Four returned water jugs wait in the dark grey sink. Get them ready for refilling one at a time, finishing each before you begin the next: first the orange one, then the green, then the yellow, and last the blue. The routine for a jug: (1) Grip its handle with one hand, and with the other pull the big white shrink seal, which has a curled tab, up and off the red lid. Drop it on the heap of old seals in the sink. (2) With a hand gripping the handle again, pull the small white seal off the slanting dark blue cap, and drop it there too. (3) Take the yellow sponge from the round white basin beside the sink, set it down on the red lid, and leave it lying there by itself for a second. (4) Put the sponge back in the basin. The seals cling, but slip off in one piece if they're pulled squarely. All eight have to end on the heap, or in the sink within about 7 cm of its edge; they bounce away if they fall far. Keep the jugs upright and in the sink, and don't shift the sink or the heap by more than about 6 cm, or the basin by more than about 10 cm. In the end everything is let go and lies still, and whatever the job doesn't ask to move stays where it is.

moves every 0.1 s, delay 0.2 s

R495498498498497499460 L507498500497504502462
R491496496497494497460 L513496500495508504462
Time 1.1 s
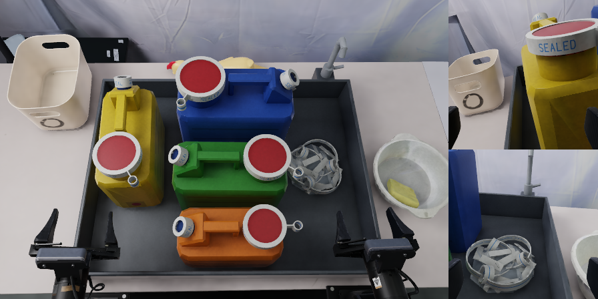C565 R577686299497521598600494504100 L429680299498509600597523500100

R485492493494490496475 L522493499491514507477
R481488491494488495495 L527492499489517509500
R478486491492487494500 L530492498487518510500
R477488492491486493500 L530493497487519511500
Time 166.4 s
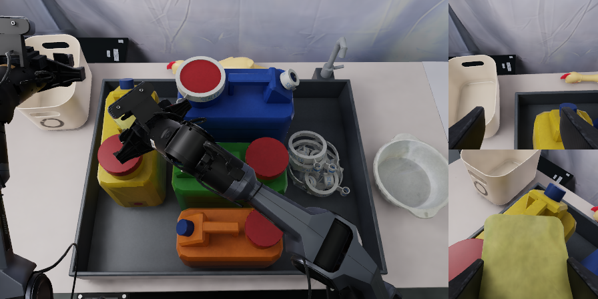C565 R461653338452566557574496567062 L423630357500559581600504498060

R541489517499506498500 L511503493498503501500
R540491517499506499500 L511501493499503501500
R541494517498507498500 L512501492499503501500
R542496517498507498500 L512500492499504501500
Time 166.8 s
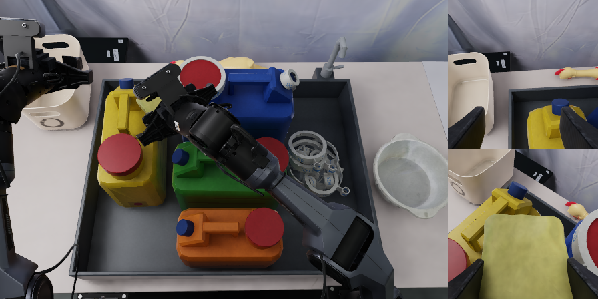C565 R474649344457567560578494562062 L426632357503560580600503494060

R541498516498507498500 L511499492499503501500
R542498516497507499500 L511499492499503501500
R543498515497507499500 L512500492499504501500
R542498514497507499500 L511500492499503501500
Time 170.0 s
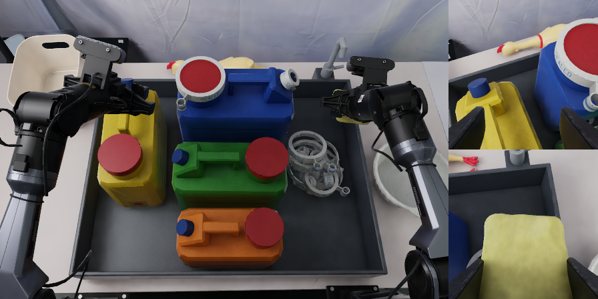C565 R573668354509586551599498487062 L456643351523569568594502466060

R530524479490509505500 L510504493499503500500
R530524479490508505500 L510503494499503500500
R529524478490508505500 L510502494499503500500
R529526477490508505500 L511500494500503500500
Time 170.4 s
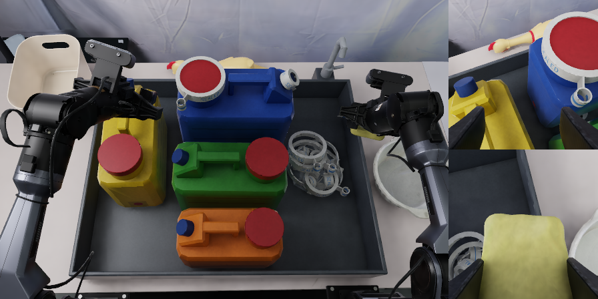C565 R585677347510592539597500475062 L460646349526571566592502462060

R527527477490508505500 L512501494500503500500
R526529477489508505500 L512502495500503500500
R526530476489509505500 L512502495500503500500
R525530476489509505500 L511501496500503500500
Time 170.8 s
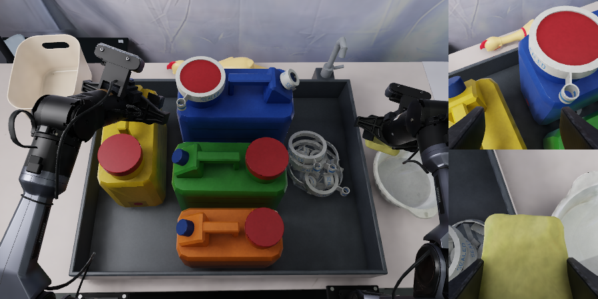C565 R595683341510595529594501466062 L464647348528572564591501459060

R525530475489509505500 L511502496499503500500
R525531474490509505500 L511503496499503500500
R524530475490508505500 L511504496499503500500
R524531475491508506500 L512505496499503500500
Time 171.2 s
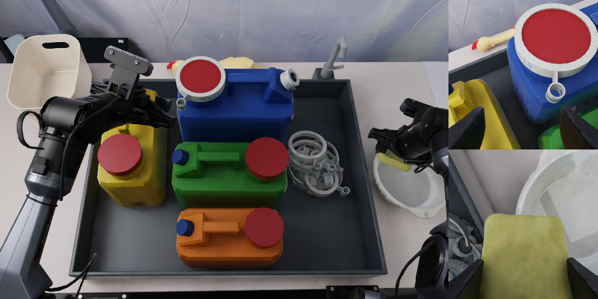C565 R604692334509598518590500456062 L467648347530572562589501455060

R524531476491509506500 L513505496499503500500
R523530477492509506500 L513505496499503500500
R520533481494508505500 L513505496499503500500
R516534485495506504500 L511505497499503500500
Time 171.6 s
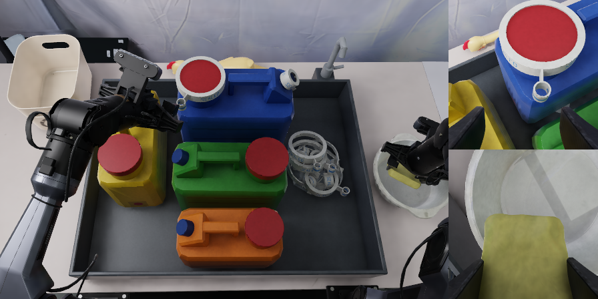C565 R611700326506600508586499449062 L470649346532573561588501453060

R513532488496505503500 L509504498
R508524492498503503500 L506503499
R504521496 L504501499
R501519498 L502501499
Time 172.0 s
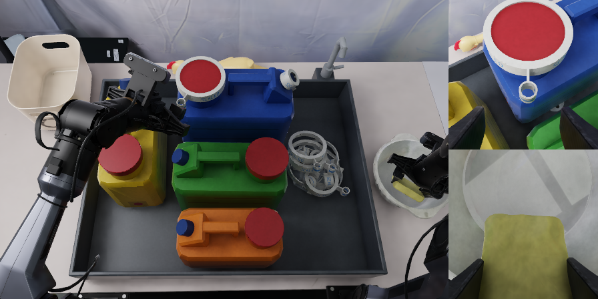C565 R618710320502600500581498442062 L474651345534573559586501449060

R500519500
R500517500
R500515499
R499513499
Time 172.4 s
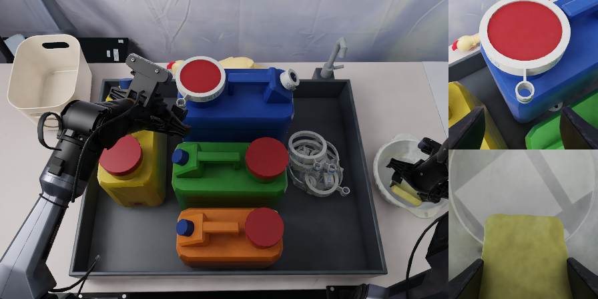C565 R619715320501600500581499442062 L475651344534573559586501449060

R499513499
R499513499
R499512499
R499509499
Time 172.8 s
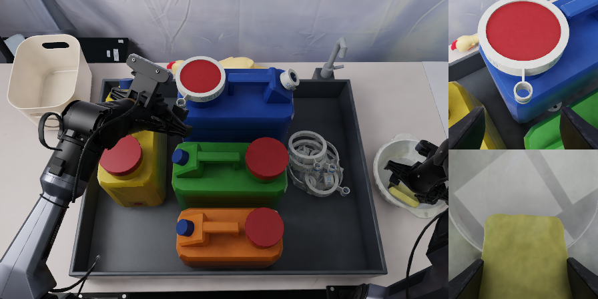C565 R619718320501600500581499442062 L475651344534573559586500449060

R499507498
R498506497
R498505497
R498505497
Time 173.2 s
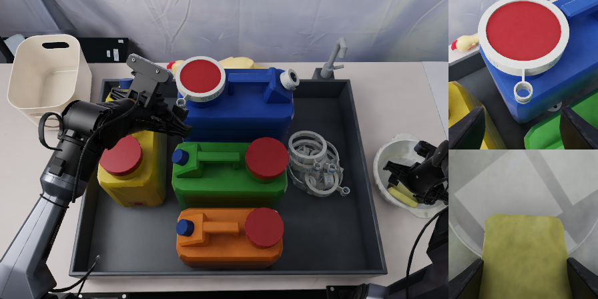C565 R619720320502600500581499442062 L475651344534573559586500449060

R498505498
R499504498
R499502499
hold
hold
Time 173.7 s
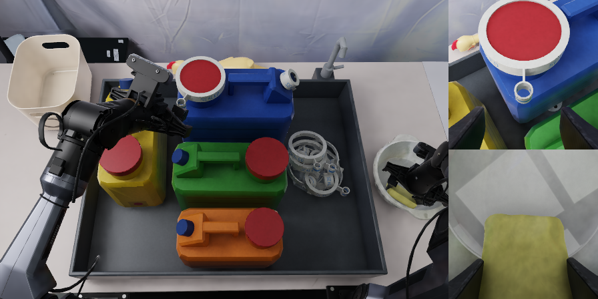C565 R618721320500600500581500441062 L475651344534573559586500449060

hold
R500500500499500500528
R500500500499500500528
R500500500500500500517
hold
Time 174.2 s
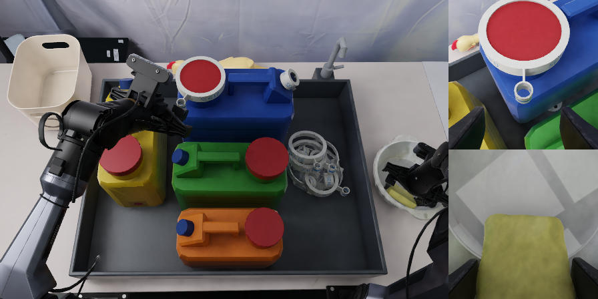C565 R618721320500600500581500441081 L475651344534573559586500449060

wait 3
R500492500
R500484500
R501478501
R501473501
